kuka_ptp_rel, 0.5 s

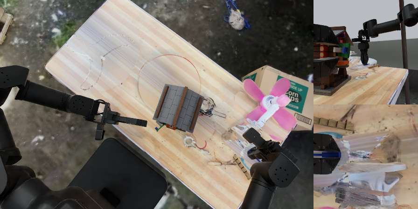R joints -62 -39 58 -50 27 17 86, 577 -420 35, -3 -10 -99, 99 -15 -1, 12. L joints -86 69 -137 -117 -35 2 42, 358 76 128, 48 -88 1, 1 -1 -100, 28. Camera 342 -12 985, 14 11 -98, 62 -78 0

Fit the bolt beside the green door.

R: PTP_REL {A1 20.25, A2 -17.97, A3 -4.67, A4 -50.90, A5 5.72, A6 29.69, A7 -11.10}
R: GRIP(0.0)
L: GRIP(27.8)
